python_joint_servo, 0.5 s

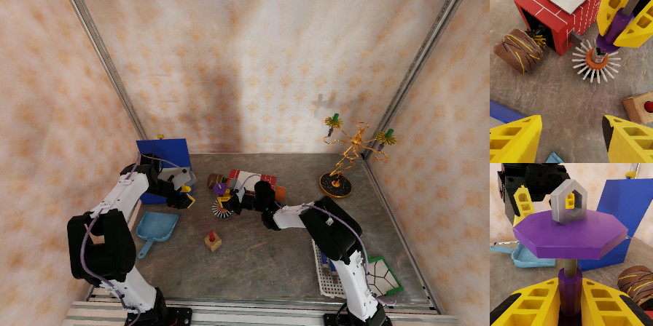R joints 40 128 72 51 -36 -4, 377 141 143, 23 97 -8, 97 -23 1, 16. L joints 13 98 77 -54 39 65, 372 260 158, 30 -59 -75, -88 -47 2, 54. Camera -86 24 823, 69 3 -72, 4 -100 -1
right.servo_j([0.697, 2.233, 1.255, 0.885, -0.635, -0.068])
right.gripper.move(0.016)
left.servo_j([0.220, 1.717, 1.348, -0.944, 0.675, 1.139])
left.gripper.move(0.054)

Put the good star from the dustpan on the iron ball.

right.servo_j([0.699, 2.249, 1.276, 0.919, -0.622, -0.056])
right.gripper.move(0.000)
left.servo_j([0.228, 1.715, 1.368, -0.953, 0.732, 1.172])
left.gripper.move(0.053)
